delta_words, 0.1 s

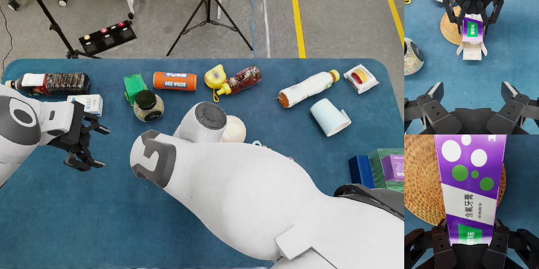R -84 803 238, -31 95 -1, -1 -1 -100, 54. L -262 689 241, 49 87 -1, 1 -2 -100, 85. Camera 835, 0 93 38, 100 0 0

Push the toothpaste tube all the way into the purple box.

R left 7 down 6 away 7 tipaway 1 close 1 L left 2 up 1 away 5 tipaway 1 cw 1 open 1
